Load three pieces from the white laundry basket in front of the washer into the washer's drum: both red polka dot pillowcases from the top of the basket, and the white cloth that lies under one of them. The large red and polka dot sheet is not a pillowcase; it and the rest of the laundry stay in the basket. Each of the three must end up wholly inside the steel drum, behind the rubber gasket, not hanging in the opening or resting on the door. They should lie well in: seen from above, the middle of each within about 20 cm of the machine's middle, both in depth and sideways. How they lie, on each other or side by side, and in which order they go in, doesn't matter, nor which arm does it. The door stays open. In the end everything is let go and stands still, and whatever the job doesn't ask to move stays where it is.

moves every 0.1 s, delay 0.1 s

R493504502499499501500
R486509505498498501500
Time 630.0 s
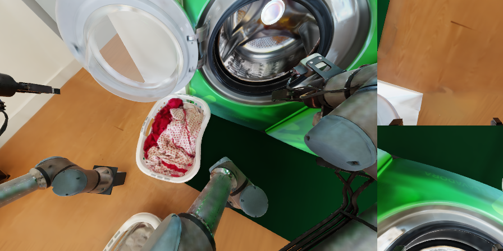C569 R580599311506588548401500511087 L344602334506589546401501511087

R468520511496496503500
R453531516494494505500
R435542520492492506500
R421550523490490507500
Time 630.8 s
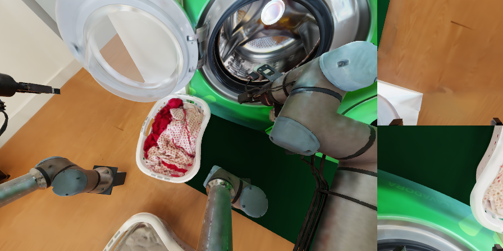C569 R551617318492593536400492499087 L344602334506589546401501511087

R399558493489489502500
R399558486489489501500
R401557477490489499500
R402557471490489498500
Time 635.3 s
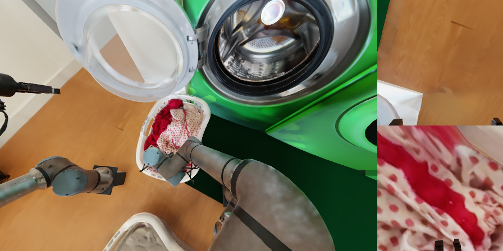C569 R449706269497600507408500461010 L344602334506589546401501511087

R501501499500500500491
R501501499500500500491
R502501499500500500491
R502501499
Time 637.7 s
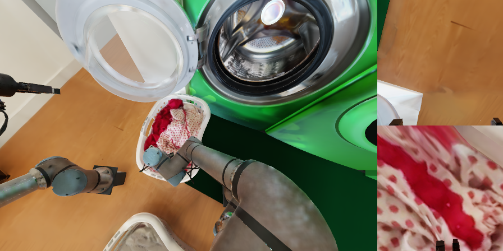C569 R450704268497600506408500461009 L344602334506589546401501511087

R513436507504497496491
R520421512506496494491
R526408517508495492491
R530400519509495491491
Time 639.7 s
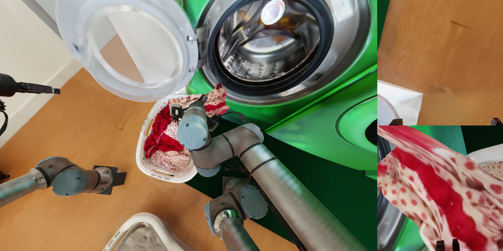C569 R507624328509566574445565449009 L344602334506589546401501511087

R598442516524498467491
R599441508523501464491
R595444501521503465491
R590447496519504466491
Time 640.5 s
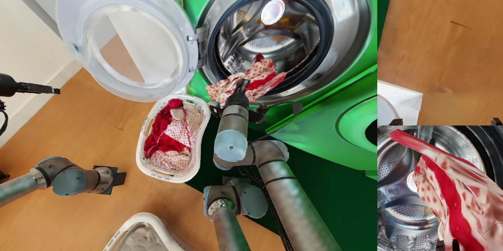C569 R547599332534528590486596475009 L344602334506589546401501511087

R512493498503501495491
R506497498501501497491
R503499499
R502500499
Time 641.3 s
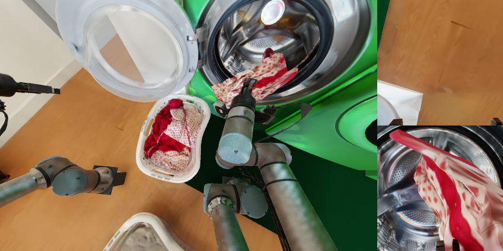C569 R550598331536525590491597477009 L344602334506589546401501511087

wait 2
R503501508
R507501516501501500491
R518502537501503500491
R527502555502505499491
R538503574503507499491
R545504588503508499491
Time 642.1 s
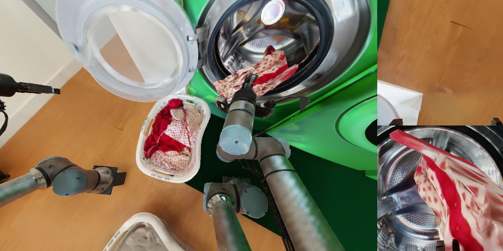C569 R555598340539524589491597478009 L344602334506589546401501511087

R550505597503509499491
R552506602503509499491
R554507605503510498491
R555508606503510498491
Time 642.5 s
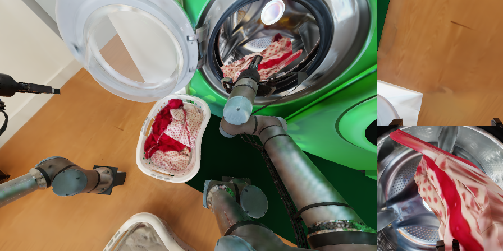C569 R566599364546522586490598481009 L344602334506589546401501511087

R555511605503510499491
R554514605502510499491
R552519601500511501491
R550523598498511502491
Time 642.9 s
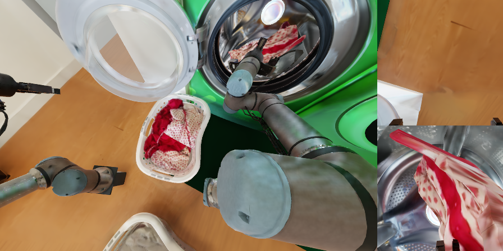C569 R579602389553519583489598484009 L344602334506589546401501511087

R548530594496511503491
R547535591495511504491
R543539582493510505491
R539541574493509506491
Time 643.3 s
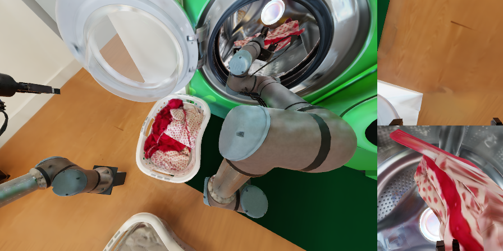C569 R591609412560524577485597481009 L344602334506589546401501511087

R534542565492507507491
R531543558491506508491
R528544552491505509491
R527546549490505509491
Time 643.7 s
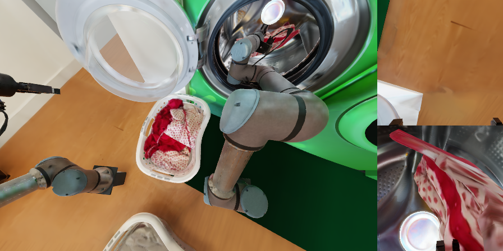C569 R599620427562533571478594476009 L344602334506589546401501511087

R526547547490505510491
R525548546489505510491
R525548545489504510491
R524549545489504510491
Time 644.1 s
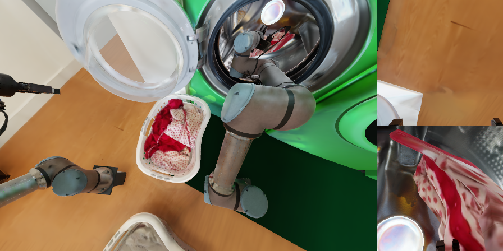C569 R605631439562544565469590469009 L344602334506589546401501511087

R524549545489504510491
R524549545489504510491
R522543539491504509491
R519538534492503508491
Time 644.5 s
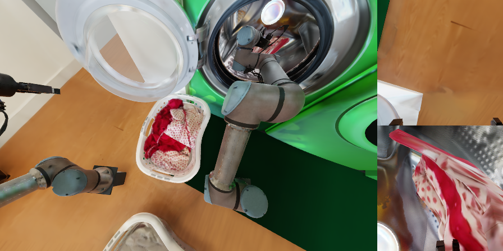C569 R610643449560555559461584462009 L344602334506589546401501511087

R514526523495502506532
R509518515496501504532
R504512508498501502532
R502508504499500501532
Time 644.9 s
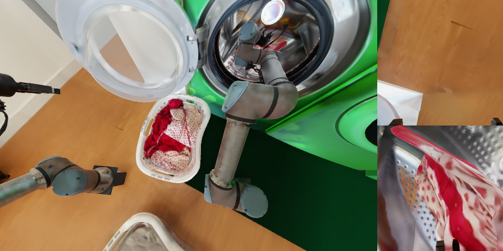C569 R614648455558560555456580459017 L344602334506589546401501511087

R501504502500500501524
R501501501500500500510
hold
hold
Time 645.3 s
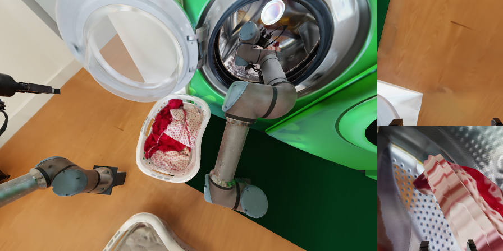C569 R614649455558560555456580459041 L344602334506589546401501511087

hold
hold
hold
hold
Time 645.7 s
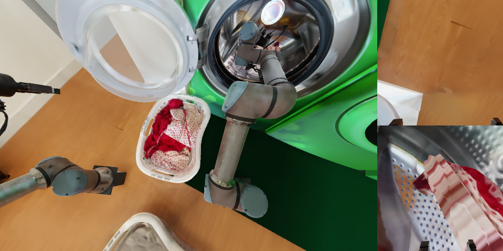C569 R614649455558560555456580459041 L344602334506589546401501511087

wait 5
R497494494501500499500
R494488488503499498500
R485472473506498495500
R477457460509496492500
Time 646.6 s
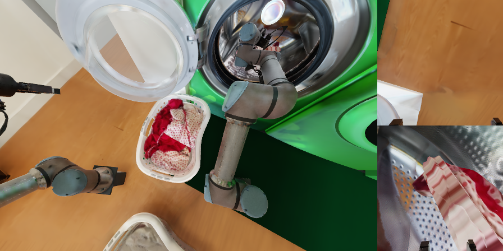C569 R613648453558559556457581459041 L344602334506589546401501511087

R470445444512495489500
R464435433514494486500
R460433423515493486500
R456433416515492486500
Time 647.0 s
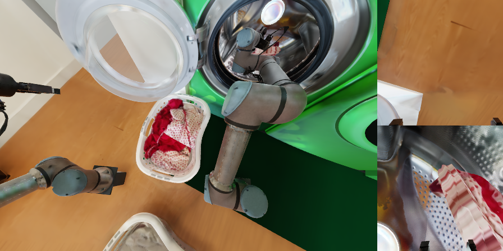C569 R606635440561547563467588466041 L344602334506589546401501511087

R454439410513491488500
R452445406512490490500
R450453402509489493500
R449460400507488495500
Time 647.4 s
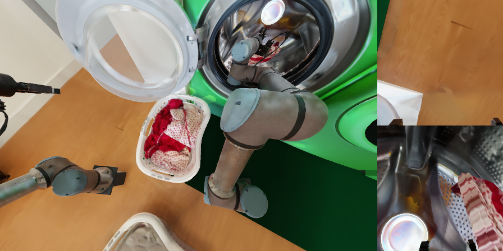C569 R595621419560534572478594474041 L344602334506589546401501511087

R448469397504488497500
R447475396502487498500
R446483395500487500500
R445489395498487501500
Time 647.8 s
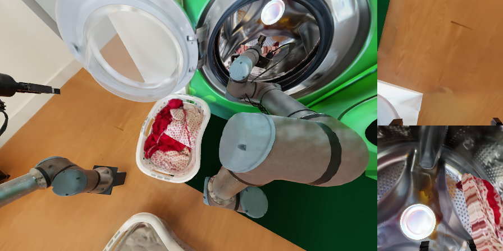C569 R582614394553531579483595474041 L344602334506589546401501511087

R445494395496487503507
R445497395494487503507
R443501395493488504510
R442504396492488505510
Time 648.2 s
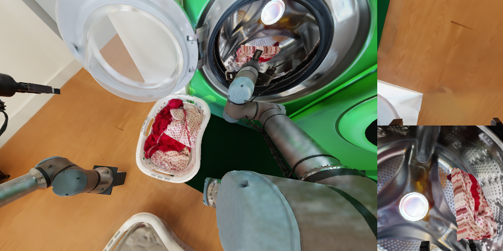C569 R569612369544535583484594469046 L344602334506589546401501511087

R433519413490489512506
R425534431488490519500
R418551456485493527500
R413563476482496533500
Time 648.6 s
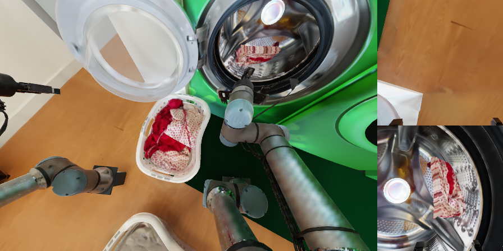C569 R553617349532546583477589460051 L344602334506589546401501511087

R411571486479500535500
R409575490477503536500
R409576487475506534500
R409576482473509532500
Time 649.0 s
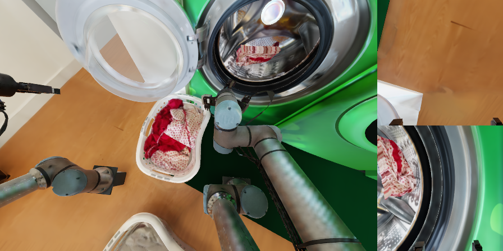C569 R531634346515566573453570446052 L344602334506589546401501511087

R410575473471511529500
R411574466470513527500
R414572456469516524500
R417570449468518521500
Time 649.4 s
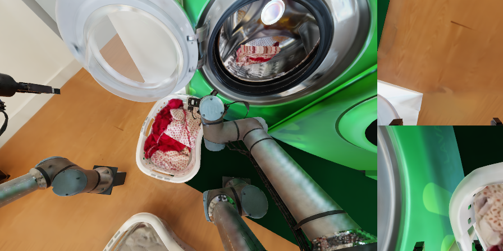C569 R510653340502584555434542438052 L344602334506589546401501511087

R419569444468519517500
R421568441467519515500
R425568451472516512500
R428568462477513511500
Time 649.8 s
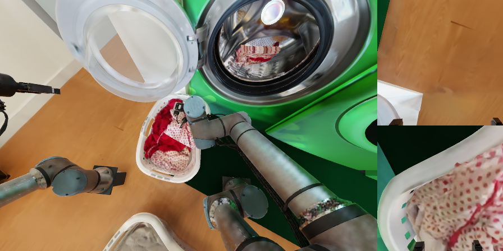C569 R490670327495595531420514441052 L344602334506589546401501511087

R441558475484509508500
R452548485490506506500
R468532492494504504500
R480520496497502503500
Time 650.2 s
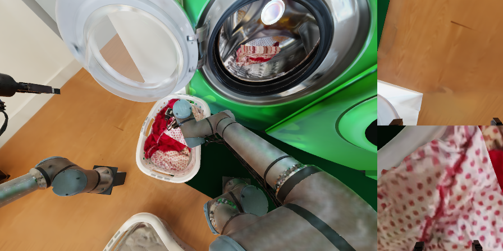C569 R477683321490598519416502446052 L344602334506589546401501511087

R489510499
R494505500
R496502500
R498501500
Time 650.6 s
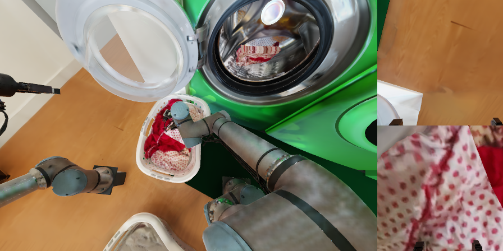C569 R474686321489598518415500447052 L344602334506589546401501511087

hold
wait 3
R499508502
R498517504502500501500
R495535507504500502500
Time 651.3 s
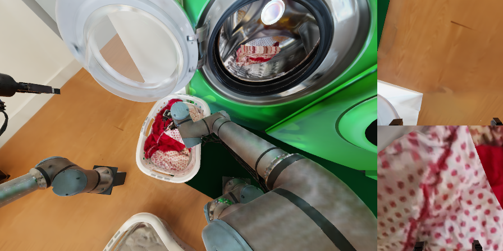C569 R474687321488598518415500447052 L344602334506589546401501511087

R493552509505500503500
R492554510505500503500
R493552509504500503500
R494543507503500502500
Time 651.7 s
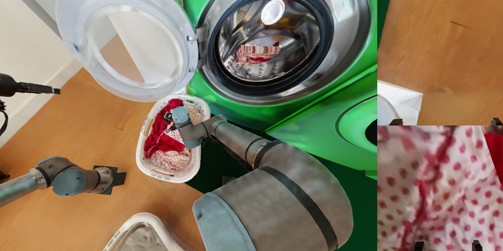C569 R472698324486597522415500447052 L344602334506589546401501511087

R495536506
R497525504501500500460
R499516502500500500460
R500509500500500500460
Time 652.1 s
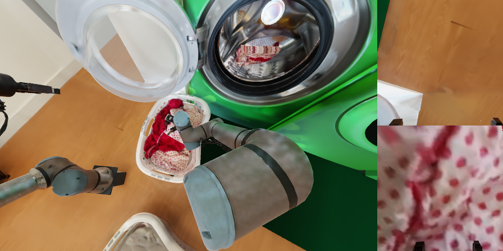C569 R470706325485596524415500447052 L344602334506589546401501511087

R501506499
R501504498499500500460
R501504498499500499473
R502503498499500499486
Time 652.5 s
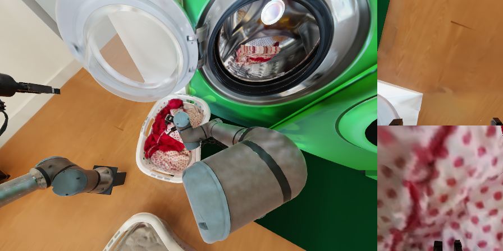C569 R470706326485596524415500447012 L344602334506589546401501511087

R502503498499500499488
R502502498499500499491
R502502498499500499491
R502502498499500499491
R502502498
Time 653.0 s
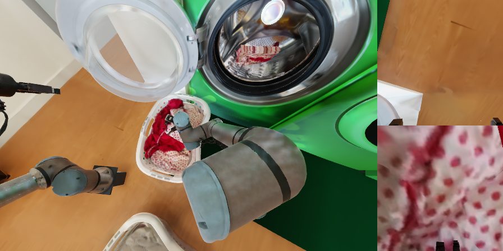C569 R470706326485596524415500447009 L344602334506589546401501511087

R502502499
R502502499
R502502499
R502502499
R502502498
R502502498
R502502498
R502502499
R502502499
R502502499
R502502498
R502502498
R502502498
R502502498
R502502499
R502502499
R503493496
R505485494
R508468491501499499491
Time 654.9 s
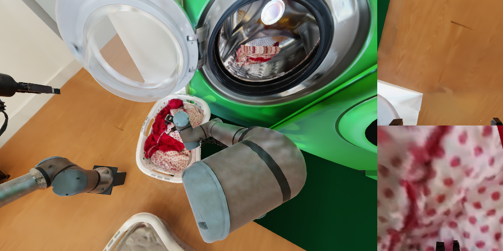C569 R470706325485596523415500447009 L344602334506589546401501511087

R511452488502499498491
R516431485504498495491
R521414481506498493491
R524402478508497491491
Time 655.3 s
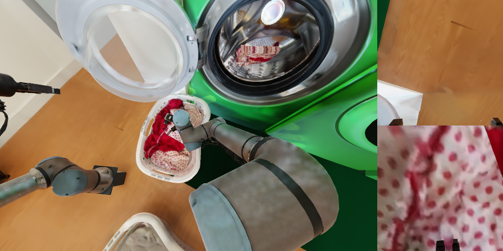C569 R473693323487596525416503446009 L344602334506589546401501511087

R527394476509497490491
R533390483512495489491
R538389489514494488491
R550396507520490487491
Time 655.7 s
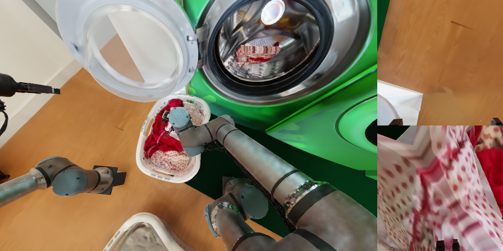C569 R480668318494594532418514444009 L344602334506589546401501511087

R559404523525488486491
R569413537529485483491
R576421546532484481491
R583425546533485478491
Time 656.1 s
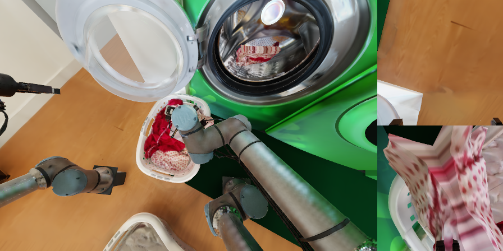C569 R494645324501586551428536441009 L344602334506589546401501511087

R588427543534486475491
R592426533533489471491
R595425525532492468491
R596425512530495464491
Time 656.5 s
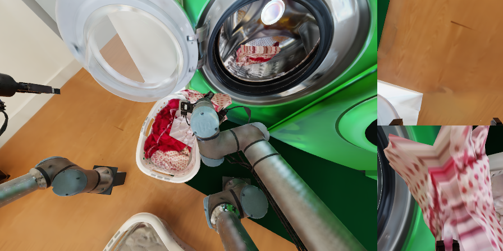C569 R515628335509567574445565448009 L344602334506589546401501511087

R597424502528498461491
R593428492526501461491
R588431486523503461491
R572444484519504468491
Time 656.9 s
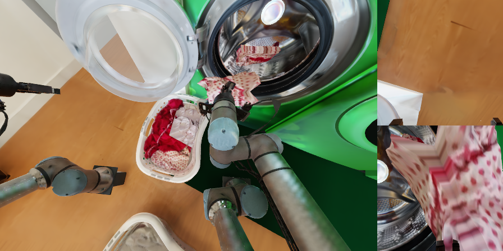C569 R537610336525542587470589465009 L344602334506589546401501511087

R558455485514504474491
R538471488509503482491
R523482492505502489491
R512491495503501494491
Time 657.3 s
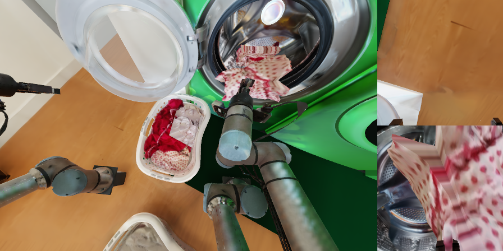C569 R550599332535526590489596476009 L344602334506589546401501511087

R506496497501501497491
R503498498
R502499499
R502500499
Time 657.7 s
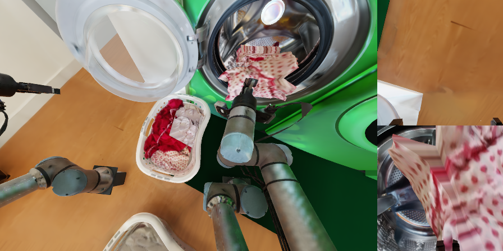C569 R551598332536525590491597477009 L344602334506589546401501511087

hold
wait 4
R503501508
R507501516501501500491
R517502537502503500491
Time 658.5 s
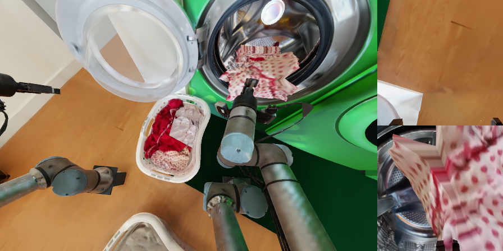C569 R552599332536525590491597477009 L344602334506589546401501511087

R526502555502505499491
R536503574503507499491
R543504588503508499491
R548505597503509499491
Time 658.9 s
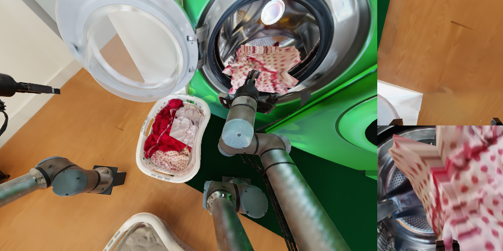C569 R559599346540523589490597479009 L344602334506589546401501511087

R550506602503509498491
R552507604503510498491
R552508605503510498491
R552511605502510499491
